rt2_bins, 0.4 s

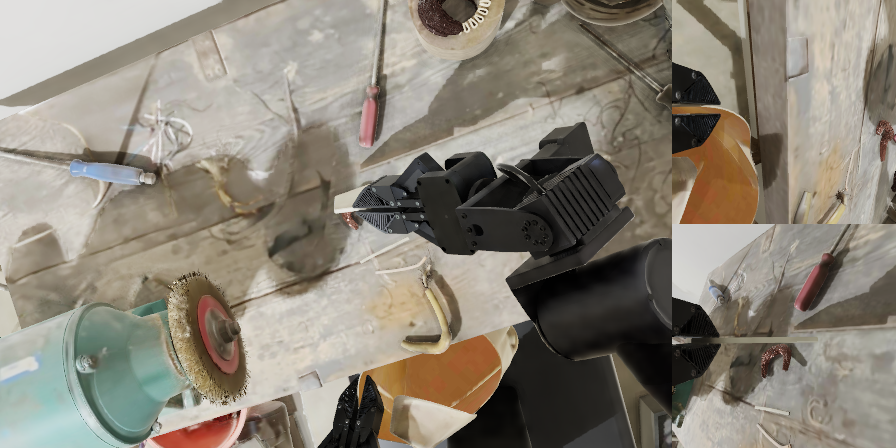R 299 29 112, 15 72 -67, -95 -8 -30, 4. L 60 124 -76, 73 -33 -60, -21 -94 26, 8. Camera 290 -71 850, 0 19 -98, -25 -95 -18

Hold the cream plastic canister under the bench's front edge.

0 139 138 118 128 128 129 255 129 127 128 128 127 128 255
